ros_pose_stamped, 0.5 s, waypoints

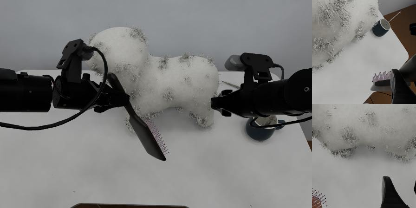R 326 -140 293, 54 37 -75, 22 -93 -29, 32. L 290 90 353, 34 -75 -57, -56 -65 52, 23. Camera -2 4 708, 62 2 -79, 2 -100 -1
right_pose: {position: {x: 0.3256, y: -0.1399, z: 0.2930}, orientation: {x: -0.935, y: -0.063, z: -0.302, w: 0.177}}
right_gripper: {position: 0.0317}
left_pose: {position: {x: 0.2904, y: 0.0898, z: 0.3527}, orientation: {x: 0.862, y: -0.202, z: 0.286, w: 0.366}}
left_gripper: {position: 0.0226}

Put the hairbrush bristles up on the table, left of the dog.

right_pose: {position: {x: 0.2289, y: -0.0428, z: 0.2902}, orientation: {x: -0.828, y: -0.266, z: -0.440, w: 0.224}}
right_gripper: {position: 0.0454}
left_pose: {position: {x: 0.2866, y: 0.0872, z: 0.3562}, orientation: {x: 0.858, y: -0.205, z: 0.284, w: 0.377}}
left_gripper: {position: 0.0000}
